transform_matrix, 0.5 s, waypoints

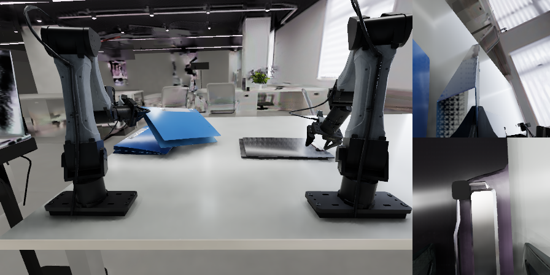R 379 -403 22, 45 15 -88, -10 -97 -21, 71. L 429 302 166, 79 -61 -8, -21 -39 90, 1. Camera -408 8 307, 95 5 -30, 4 -100 -3
right matrix: 0.888 -0.101 0.449 0.379 -0.184 -0.972 0.146 -0.403 0.421 -0.213 -0.882 0.022; gripper: 0.071
left matrix: 0.580 -0.209 0.788 0.429 0.689 -0.390 -0.611 0.302 0.434 0.897 -0.082 0.166; gripper: 0.001

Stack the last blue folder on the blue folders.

right matrix: 0.842 -0.066 0.535 0.387 -0.132 -0.987 0.087 -0.362 0.523 -0.144 -0.840 0.086; gripper: 0.080
left matrix: 0.351 0.040 0.935 0.396 0.895 -0.306 -0.323 0.350 0.273 0.951 -0.143 0.130; gripper: 0.000
